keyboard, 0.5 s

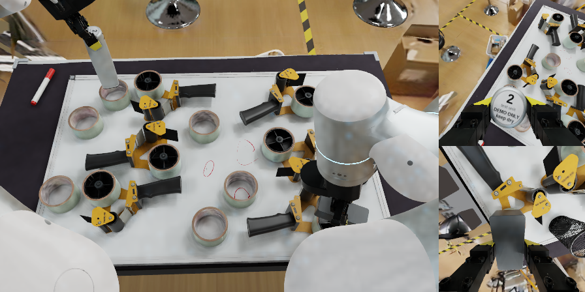R 274 756 284, 25 96 -12, 40 1 91, 45. L -312 628 693, 22 97 14, 52 0 -86, 50. Camera 894, 0 86 51, 100 0 0

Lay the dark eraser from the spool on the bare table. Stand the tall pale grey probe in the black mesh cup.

R> d73 r17 w7 i1 e20 j1 x20 L> d70 r24 s26 e7 j1 x20
